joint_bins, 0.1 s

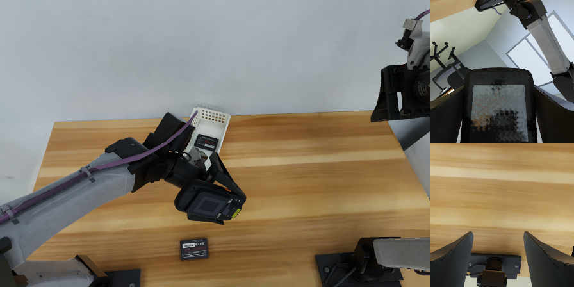R joints -3 80 105 -84 -3 -6, 265 -339 321, 52 2 -85, 5 -100 1, 59. L joints -42 82 57 -33 52 -80, 124 10 211, -28 -81 -52, 50 -58 64, 75. Camera -47 72 742, 52 -7 -85, -8 -100 4

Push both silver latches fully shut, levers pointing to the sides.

120 134 135 126 127 126 175 126 127 129 129 122 133 99
